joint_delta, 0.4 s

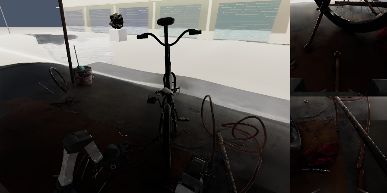R joints -1 72 70 -42 1 0, 329 -314 293, 72 -3 -70, -4 -100 1, 73. L joints -13 112 36 47 15 8, 405 173 60, 76 -44 -47, -50 -86 0, 42. Camera -185 -366 1010, 75 49 -45, 55 -84 0

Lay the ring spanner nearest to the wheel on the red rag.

L500514501513499500499
